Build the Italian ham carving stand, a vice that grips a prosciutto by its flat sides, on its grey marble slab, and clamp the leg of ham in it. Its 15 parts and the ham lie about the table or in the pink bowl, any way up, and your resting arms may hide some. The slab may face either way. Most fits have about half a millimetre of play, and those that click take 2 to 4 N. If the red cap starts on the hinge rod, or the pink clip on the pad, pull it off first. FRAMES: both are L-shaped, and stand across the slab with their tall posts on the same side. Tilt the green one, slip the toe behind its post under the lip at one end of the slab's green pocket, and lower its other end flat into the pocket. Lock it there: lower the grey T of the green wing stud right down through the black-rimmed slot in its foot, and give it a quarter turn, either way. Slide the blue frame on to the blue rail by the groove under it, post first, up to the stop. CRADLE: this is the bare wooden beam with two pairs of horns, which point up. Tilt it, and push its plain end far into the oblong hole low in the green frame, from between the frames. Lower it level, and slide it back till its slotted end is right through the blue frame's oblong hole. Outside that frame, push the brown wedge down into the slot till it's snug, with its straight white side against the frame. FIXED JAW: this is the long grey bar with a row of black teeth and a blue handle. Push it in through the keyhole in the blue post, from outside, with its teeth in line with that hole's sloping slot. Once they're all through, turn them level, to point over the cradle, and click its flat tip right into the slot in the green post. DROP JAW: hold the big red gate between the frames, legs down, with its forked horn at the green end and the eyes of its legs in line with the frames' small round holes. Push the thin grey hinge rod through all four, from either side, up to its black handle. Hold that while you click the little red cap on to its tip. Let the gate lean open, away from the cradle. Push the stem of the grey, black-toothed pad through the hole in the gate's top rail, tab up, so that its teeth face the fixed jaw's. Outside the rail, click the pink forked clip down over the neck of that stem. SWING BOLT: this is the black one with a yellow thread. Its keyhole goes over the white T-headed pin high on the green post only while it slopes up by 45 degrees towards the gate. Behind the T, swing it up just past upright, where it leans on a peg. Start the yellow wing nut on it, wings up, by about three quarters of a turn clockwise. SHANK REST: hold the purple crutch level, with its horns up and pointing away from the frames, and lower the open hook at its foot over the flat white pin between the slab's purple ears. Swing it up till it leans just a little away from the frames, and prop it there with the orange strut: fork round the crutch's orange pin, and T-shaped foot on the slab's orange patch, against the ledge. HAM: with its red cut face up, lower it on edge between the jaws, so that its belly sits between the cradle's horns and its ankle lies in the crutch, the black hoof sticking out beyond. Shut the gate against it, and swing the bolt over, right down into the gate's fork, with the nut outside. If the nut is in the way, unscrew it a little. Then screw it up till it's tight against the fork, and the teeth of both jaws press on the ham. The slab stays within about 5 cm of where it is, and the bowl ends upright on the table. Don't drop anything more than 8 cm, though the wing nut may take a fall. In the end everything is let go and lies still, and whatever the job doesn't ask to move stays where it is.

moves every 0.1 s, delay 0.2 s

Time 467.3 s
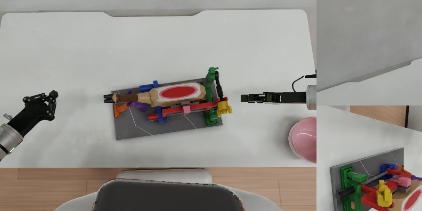C577 R560661292425564514434425490041e616602229 L429660297545543579587501450000e411612184

R501502507500500492500
R501502507500500492500
R501501505501500495500
R501501502
hold
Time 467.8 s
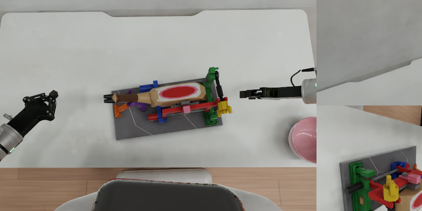C577 R560662295432572514426433490041e616600231 L429660297545543579587501450000e411612184

hold
hold
R494510494
R487518489
R481524485
R482522487
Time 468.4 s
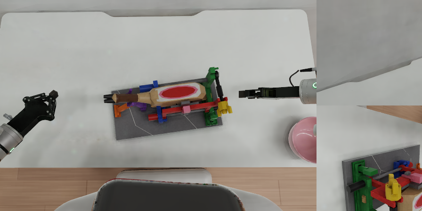C577 R559664294434573515425434490041e616600230 L429660297545543579587501450000e411612184

R487514492
R489511496
R489511498
R489512497
R491510498
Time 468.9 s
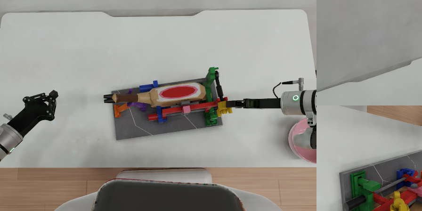C577 R552672290434573515425434490041e614605226 L429660297545543579587501450000e411612184

R493507498
R494506499
R494505500
R495504501
R495504501
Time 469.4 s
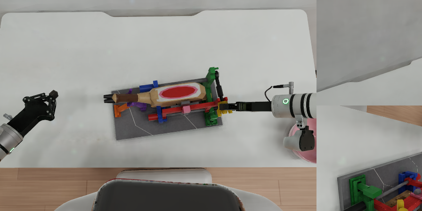C577 R549676289433573515425434490041e612608226 L429660297545543579587501450000e411612184

R494505502
R494504501
R496502501
R498501501
hold
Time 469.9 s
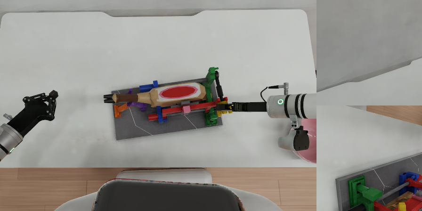C577 R547678289433573515425434490041e611609226 L429660297545543579587501450000e411612184

hold
hold
R499500500500499500460
R500500500500499500460
R500500500500500500472
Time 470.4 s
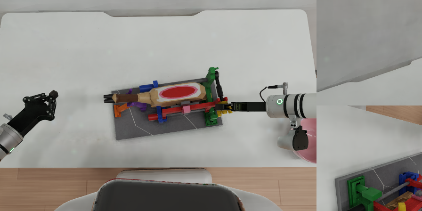C577 R547678290433573515426434490034e611609226 L429660297545543579587501450000e411612184

R501500500500500500473
R501500500501500500473
hold
hold
hold
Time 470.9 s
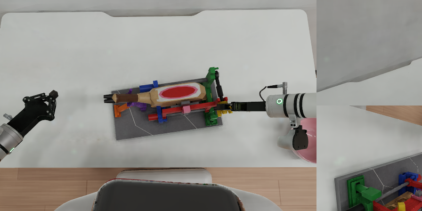C577 R547678290433573515426434489028e611610227 L429660297545543579587501450000e411612184

hold
R500501500500500506490
R500502500501500512490
R499503500500501515490
R499504500499501516490
R500505500499500515490
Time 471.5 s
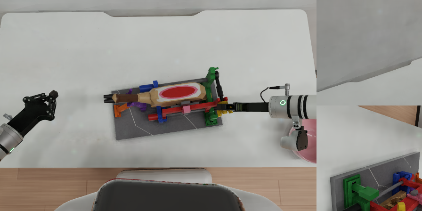C577 R547678290425565515434426486029e609612227 L429660297545543579587501450000e411612184

R500506500499500514490
R500506500499501508490
R501506500
R502506500
R502506500
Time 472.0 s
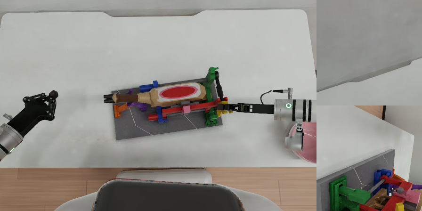C577 R546678290412546515452413486030e603615234 L429660297545543579587501450000e411612184

R502506500
R502506500
R502506500
R502506500
R502506500
R502506500
R502506500
R502506500
R502506500
R502503501500500499514
R503499501500500500513
R503500501500500500511
R500498501
R500498502
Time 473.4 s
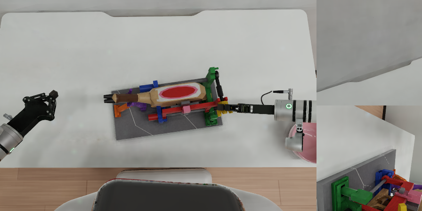C577 R547679290413546515452413486041e603615234 L429660297545543579587501450000e411612184

R500498502
R500498502
R500499502
hold
hold
hold
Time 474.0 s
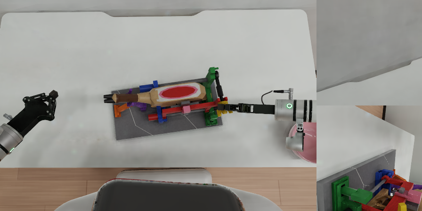C577 R547679290412546515452413486042e603615235 L429660297545543579587501450000e411612184

R513492498
R526486495
R521490497
R521491496
R524487495
R521490497
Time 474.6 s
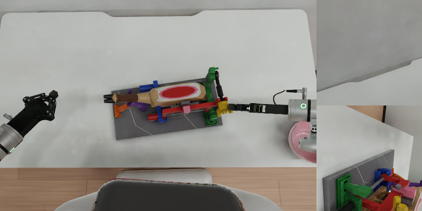C577 R554674289412546515452413486042e606612235 L429660297545543579587501450000e411612184

R507483500
R500475500
R501470500
R502471498
R502483499
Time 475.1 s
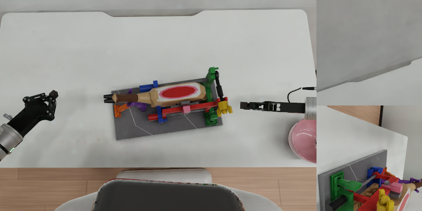C577 R559665288412545515453413486042e610608233 L429660297545543579587501450000e411612184

R502495499
R501502499
R501502499
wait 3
L500500500500500500540
L500500500500500500540
L500500500500500500540
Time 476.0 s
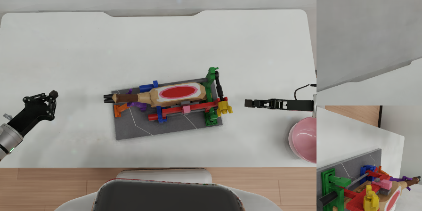C577 R560658288412546515452413485042e613606229 L429660297545543579587501450004e411612184

L500500500500500500531
L500500500500500500518
L500500500500500500508
hold
hold
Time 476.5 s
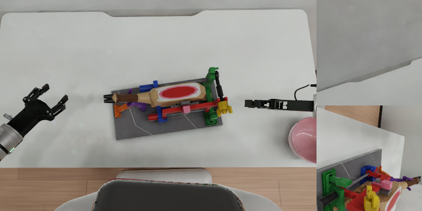C577 R560659288412546515452413486042e613606229 L429660297545543579587501450058e411612184

hold
hold
hold
hold
hold
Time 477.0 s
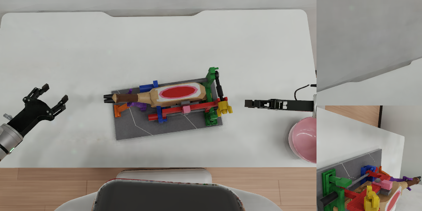C577 R560659288412546515452413486042e613606229 L429660297545543579587501450058e411612184

hold
hold
hold
hold
hold
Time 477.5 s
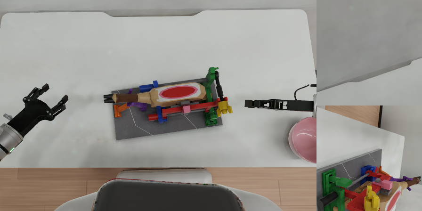C577 R560659288412546515452413486042e613606229 L429660297545543579587501450058e411612184

hold
hold
hold
hold
hold
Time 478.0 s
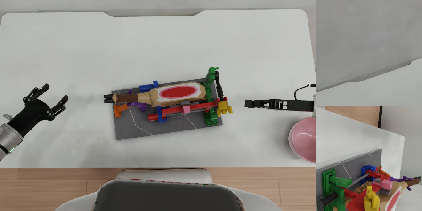C577 R560659288412546515452413486042e613606229 L429660297545543579587501450058e411612184

done
